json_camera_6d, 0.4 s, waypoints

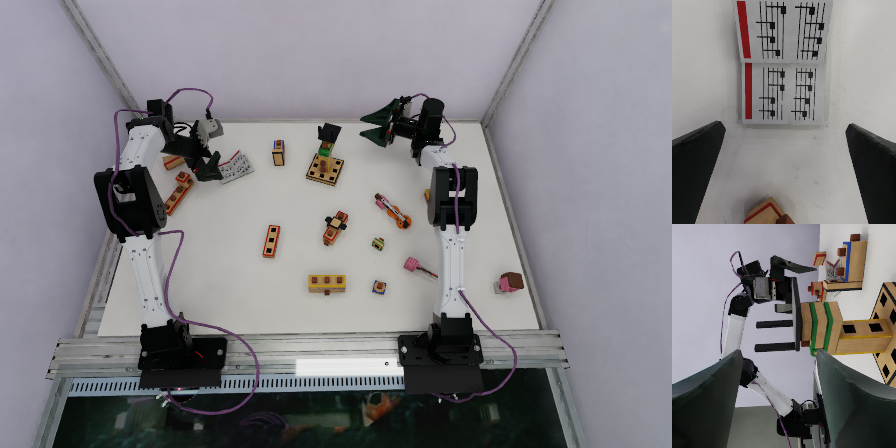R 84 -286 1051, -93 -32 20, 0 52 85, 53. L -362 -175 1083, 59 5 80, 50 76 -41, 87. Camera 928, 2 -48 -88
{"right": {"position": [0.084, -0.286, 1.051], "rotation": [0.379, -0.790, 0.481, -0.001, 0.520, 0.854], "gripper": 0.053}, "left": {"position": [-0.362, -0.175, 1.083], "rotation": [0.632, -0.646, -0.429, 0.499, 0.762, -0.413], "gripper": 0.087}}

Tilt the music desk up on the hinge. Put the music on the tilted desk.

{"right": {"position": [0.046, -0.281, 1.068], "rotation": [0.312, -0.824, 0.473, -0.017, 0.493, 0.870], "gripper": 0.053}, "left": {"position": [-0.362, -0.176, 1.082], "rotation": [0.632, -0.644, -0.430, 0.499, 0.764, -0.410], "gripper": 0.087}}
